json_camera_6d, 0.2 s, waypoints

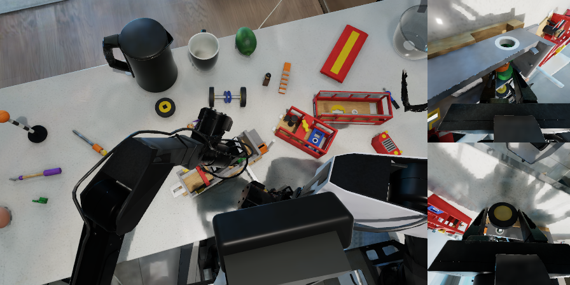R 142 146 753, -5 -2 100, -85 52 -3, 59. L 76 44 782, 61 14 78, 70 -56 -45, 30. Camera 816, 0 -27 -96
{"right": {"position": [0.142, 0.146, 0.753], "rotation": [0.520, 0.853, 0.040, -0.853, 0.521, -0.029], "gripper": 0.059}, "left": {"position": [0.076, 0.044, 0.782], "rotation": [-0.374, -0.819, 0.435, 0.699, -0.557, -0.449], "gripper": 0.030}}

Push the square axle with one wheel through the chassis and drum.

{"right": {"position": [0.140, 0.140, 0.755], "rotation": [0.519, 0.854, 0.038, -0.854, 0.520, -0.032], "gripper": 0.018}, "left": {"position": [0.076, 0.044, 0.782], "rotation": [-0.375, -0.819, 0.435, 0.698, -0.558, -0.448], "gripper": 0.000}}
